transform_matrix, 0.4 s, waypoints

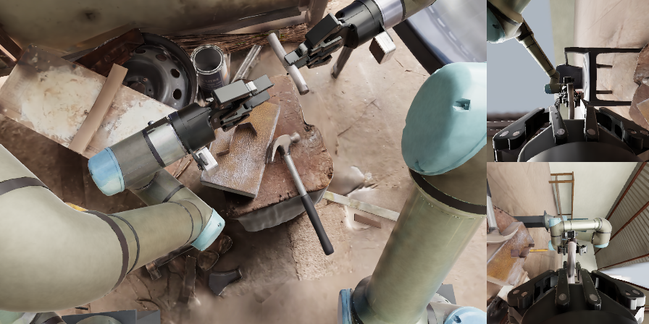R 505 -107 258, -45 89 -2, 2 3 100, 22. L 451 -49 265, 42 -91 -2, 1 2 -100, 48. Camera 150 -12 911, 26 1 -97, -8 -100 -3
right matrix: -0.895 0.015 -0.446 0.505 -0.446 0.028 0.895 -0.107 0.026 0.999 -0.018 0.258; gripper: 0.022
left matrix: -0.906 0.005 0.423 0.451 -0.422 0.021 -0.906 -0.049 -0.014 -1.000 -0.017 0.265; gripper: 0.048

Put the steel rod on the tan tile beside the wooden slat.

right matrix: -0.895 0.011 -0.446 0.508 -0.446 0.009 0.895 -0.103 0.014 1.000 -0.004 0.264; gripper: 0.000
left matrix: -0.906 0.001 0.424 0.451 -0.424 0.007 -0.906 -0.053 -0.004 -1.000 -0.006 0.267
